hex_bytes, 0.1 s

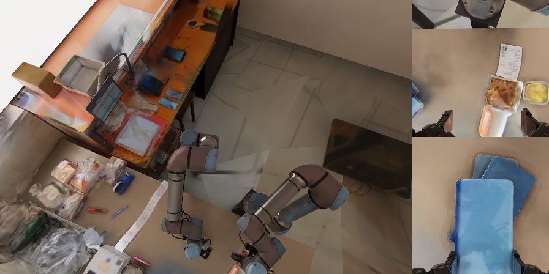R -57 1523 -136, 3 100 3, 91 -4 41, 70. L 201 1292 -192, 0 100 0, 92 0 -39, 88. Camera 1608, 0 93 36, 100 0 0

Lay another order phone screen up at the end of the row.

8F47787218027FE85C664800800800800800800000
